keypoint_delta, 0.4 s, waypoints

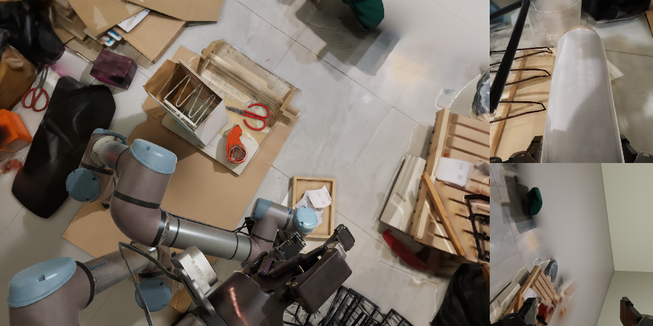R 99 361 -61, 73 46 51, 41 -88 22, 87. L 114 1122 -249, -23 84 -49, -91 0 42, 79. Camera 1204, 0 100 8, 100 0 0

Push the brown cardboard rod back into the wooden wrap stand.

R500500500498504499502496501 L500503496538500482464500516
